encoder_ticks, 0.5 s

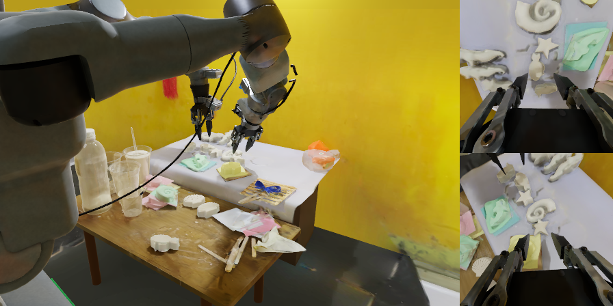R joints 35 79 -98 53 86 -25 -37, 667 44 111, 18 47 -86, 94 -35 0, 46. L joints -39 -77 121 -35 -66 12 69, 677 228 117, 2 -9 -100, -99 -15 0, 52. Camera -167 -687 540, 68 63 -37, 68 -73 1
2448,2946,933,2655,3029,1763,1629,46,1607,1173,3419,1654,1301,2184,2837,52

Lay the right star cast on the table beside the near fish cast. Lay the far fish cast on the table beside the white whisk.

2448,2946,933,2655,3029,1764,1629,46,1627,1170,3403,1696,1315,2167,2860,53
